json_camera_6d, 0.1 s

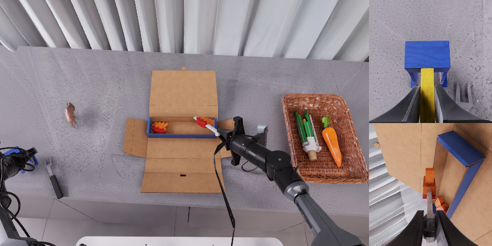R 119 32 826, -56 -36 75, 3 89 45, 11. L -519 122 790, -32 1 95, 80 -54 27, 12. Camera 854, 0 -49 -87
{"right": {"position": [0.119, 0.032, 0.826], "rotation": [0.831, -0.273, 0.484, 0.032, 0.893, 0.449], "gripper": 0.011}, "left": {"position": [-0.519, 0.122, 0.790], "rotation": [-0.515, -0.842, -0.163, 0.797, -0.540, 0.271], "gripper": 0.012}}

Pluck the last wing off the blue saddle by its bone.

{"right": {"position": [0.128, 0.027, 0.831], "rotation": [0.850, -0.269, 0.452, 0.039, 0.890, 0.455], "gripper": 0.000}, "left": {"position": [-0.524, 0.131, 0.800], "rotation": [-0.487, -0.861, -0.149, 0.808, -0.509, 0.297], "gripper": 0.000}}
